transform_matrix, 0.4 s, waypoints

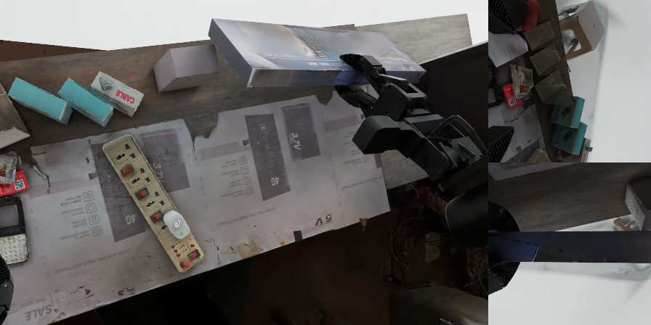R 423 -297 162, 72 12 -68, 69 -21 69, 27. L 267 348 152, 79 -19 -58, -25 -97 -2, 105. Camera 332 126 732, -6 -33 -94, -20 -92 33
right matrix: 0.065 0.689 0.722 0.423 0.970 -0.215 0.117 -0.297 0.236 0.692 -0.682 0.162; gripper: 0.027
left matrix: 0.561 -0.253 0.788 0.267 -0.164 -0.967 -0.194 0.348 0.812 -0.020 -0.584 0.152; gripper: 0.105

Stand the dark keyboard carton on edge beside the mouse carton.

right matrix: 0.047 0.834 0.550 0.477 0.982 -0.140 0.129 -0.320 0.185 0.534 -0.825 0.165; gripper: 0.000
